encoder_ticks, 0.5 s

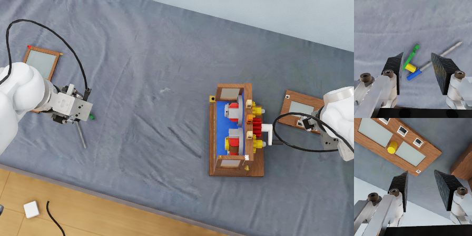R joints 30 67 -112 72 -64 24 -10, 595 -152 140, 32 10 -94, -57 81 -10, 33. L joints 34 -29 19 -74 10 -6 52, 457 421 114, 22 -22 -95, -97 6 -24, 34. Camera 85 59 1417, 31 9 -95, 27 -96 0
2389,2816,778,2872,1316,2323,1936,33,2430,1719,2269,1211,2158,1980,2635,34

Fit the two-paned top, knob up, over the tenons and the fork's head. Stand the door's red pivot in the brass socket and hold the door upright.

2301,2817,805,2761,1414,2263,1889,34,2370,1689,2320,1271,2319,1928,2629,33
